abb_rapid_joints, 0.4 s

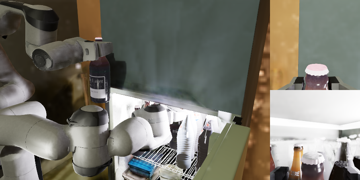R joints 119 -89 -99 -99 164 145 153, 776 -141 244, 100 7 2, 7 -100 0, 77. L joints -34 -21 -30 -128 83 86 -64, 352 -126 594, 82 57 8, 57 -82 0, 33. Camera 84 -994 684, 43 85 -31, 89 -45 0
T_ROB_R: MoveAbsJ [118.8,-89.0,-99.3,-99.2,163.7,144.7,153.2], vmax, fine, tool0;
T_ROB_R: g_MoveTo 76.8;
T_ROB_L: MoveAbsJ [-33.8,-20.8,-29.7,-128.3,82.8,85.5,-64.5], vmax, fine, tool0;
T_ROB_L: g_MoveTo 33.5;

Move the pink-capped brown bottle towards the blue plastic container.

T_ROB_R: MoveAbsJ [118.8,-89.2,-99.3,-99.2,163.7,144.7,153.2], vmax, fine, tool0;
T_ROB_R: g_MoveTo 37.1;
T_ROB_L: g_MoveTo 0.0;
